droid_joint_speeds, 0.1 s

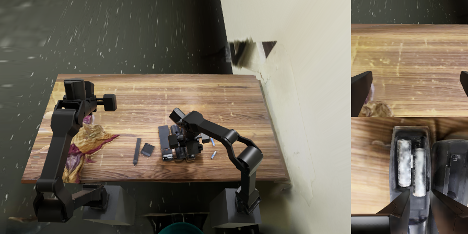R joints 43 111 78 -58 0 -149, 259 -69 43, 0 0 -100, -20 98 0, 19. L joints 0 70 74 -45 -1 -1, 350 309 289, 76 1 -64, 2 -100 1, 86. Camera -127 -8 972, 50 0 -86, 2 -100 1

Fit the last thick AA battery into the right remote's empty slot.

[0.00, 0.03, 0.01, 0.03, 0.00, -0.01, 0.70, 0.00, 0.00, 0.00, 0.00, 0.00, 0.00, 0.00]
